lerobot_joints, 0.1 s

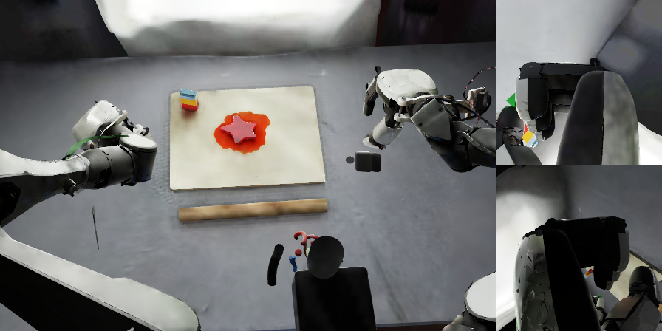R joints -39 -52 48 71 36 -104, 434 -172 90, 9 74 -67, -99 14 1, 45, tips 43 107 70, 44 38 76, 27 74 5, 42 71 -8, 54 69 -23. L joints 42 -58 57 74 63 -81, 450 271 50, 18 -32 -93, 58 80 -16, 12, tips 4 -85 78, 2 -44 79, 20 -69 19, 39 -66 14, 58 -65 9. Camera -102 93 1013, 45 -3 -89, -7 -100 0
{"right_j1.pos": -39.2, "right_j2.pos": -52.0, "right_j3.pos": 48.5, "right_j4.pos": 70.8, "right_j5.pos": 36.0, "right_j6.pos": -104.0, "right_grip.pos": 47, "right_thumb_x.pos": 42.6, "right_thumb_y.pos": 107.2, "right_thumb_z.pos": 70.3, "right_index_x.pos": 43.9, "right_index_y.pos": 37.9, "right_index_z.pos": 76.3, "right_middle_x.pos": 26.9, "right_middle_y.pos": 73.9, "right_middle_z.pos": 4.9, "right_ring_x.pos": 41.9, "right_ring_y.pos": 71.2, "right_ring_z.pos": -8.3, "right_little_x.pos": 54.3, "right_little_y.pos": 69.2, "right_little_z.pos": -23.3, "left_j1.pos": 42.2, "left_j2.pos": -58.4, "left_j3.pos": 56.6, "left_j4.pos": 73.9, "left_j5.pos": 62.5, "left_j6.pos": -81.0, "left_grip.pos": 13, "left_thumb_x.pos": 4.4, "left_thumb_y.pos": -85.3, "left_thumb_z.pos": 77.8, "left_index_x.pos": 2.4, "left_index_y.pos": -44.5, "left_index_z.pos": 78.6, "left_middle_x.pos": 19.8, "left_middle_y.pos": -68.9, "left_middle_z.pos": 18.8, "left_ring_x.pos": 38.9, "left_ring_y.pos": -66.5, "left_ring_z.pos": 14.4, "left_little_x.pos": 57.9, "left_little_y.pos": -64.6, "left_little_z.pos": 8.6}

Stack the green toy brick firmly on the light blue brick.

{"right_j1.pos": -39.2, "right_j2.pos": -52.0, "right_j3.pos": 48.5, "right_j4.pos": 70.8, "right_j5.pos": 36.0, "right_j6.pos": -104.0, "right_grip.pos": 52, "right_thumb_x.pos": 42.6, "right_thumb_y.pos": 107.0, "right_thumb_z.pos": 70.3, "right_index_x.pos": 43.9, "right_index_y.pos": 38.2, "right_index_z.pos": 76.2, "right_middle_x.pos": 26.9, "right_middle_y.pos": 73.9, "right_middle_z.pos": 4.9, "right_ring_x.pos": 41.9, "right_ring_y.pos": 71.2, "right_ring_z.pos": -8.3, "right_little_x.pos": 54.3, "right_little_y.pos": 69.2, "right_little_z.pos": -23.3, "left_j1.pos": 38.7, "left_j2.pos": -52.3, "left_j3.pos": 57.7, "left_j4.pos": 74.7, "left_j5.pos": 48.7, "left_j6.pos": -74.8, "left_grip.pos": 0, "left_thumb_x.pos": 4.4, "left_thumb_y.pos": -85.4, "left_thumb_z.pos": 77.9, "left_index_x.pos": 2.4, "left_index_y.pos": -44.5, "left_index_z.pos": 78.6, "left_middle_x.pos": 19.8, "left_middle_y.pos": -68.9, "left_middle_z.pos": 18.8, "left_ring_x.pos": 38.9, "left_ring_y.pos": -66.5, "left_ring_z.pos": 14.4, "left_little_x.pos": 58.0, "left_little_y.pos": -64.6, "left_little_z.pos": 8.7}
